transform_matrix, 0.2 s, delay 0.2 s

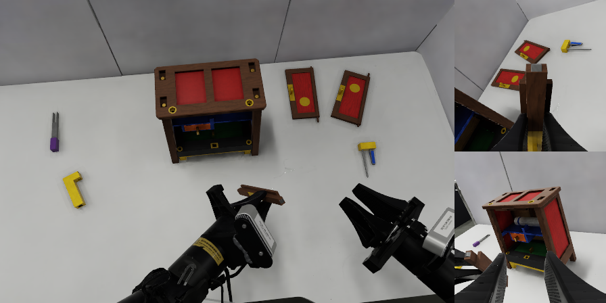R 263 -201 256, 77 63 -6, 59 -75 -29, 30. L 286 -66 198, 62 -66 -41, -76 -41 -50, 11. Camera 156 6 760, 37 -4 -93, -9 -100 1
right matrix: 0.232 0.589 0.774 0.263 -0.189 -0.753 0.630 -0.201 0.954 -0.292 -0.063 0.256; gripper: 0.030
left matrix: -0.164 -0.764 0.625 0.286 -0.624 -0.410 -0.665 -0.066 0.764 -0.499 -0.410 0.198; gripper: 0.011

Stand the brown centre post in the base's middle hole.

right matrix: 0.232 0.590 0.773 0.263 -0.189 -0.753 0.631 -0.201 0.954 -0.292 -0.063 0.256
left matrix: 0.021 -0.606 0.795 0.327 -0.445 -0.718 -0.536 -0.055 0.896 -0.342 -0.285 0.216; gripper: 0.000
